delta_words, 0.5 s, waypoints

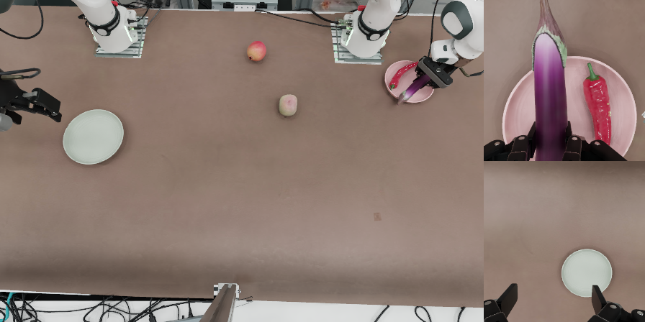R -457 591 297, 3 100 0, -100 3 -3, 89. L 691 969 648, -9 99 7, -64 -11 76, 34. Camera 1034, 0 95 32, 100 0 0

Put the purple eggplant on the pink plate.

R right 0 L right 9 down 4 near 2 cw 1 tipright 1 close 34
